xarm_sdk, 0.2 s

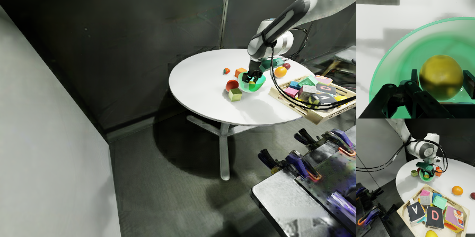R 660 -161 28, 0 0 -100, 1 100 0, 64. Camera 130 531 549, 66 -24 -71, -42 -90 -8
arm.set_servo_cartesian([660.1, -161.1, 28.0, 179.8, -0.1, 179.3])
arm.set_gripper_position(619)

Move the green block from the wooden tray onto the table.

arm.set_servo_cartesian([660.1, -161.0, 71.9, 179.8, -0.1, 179.3])
arm.set_gripper_position(627)
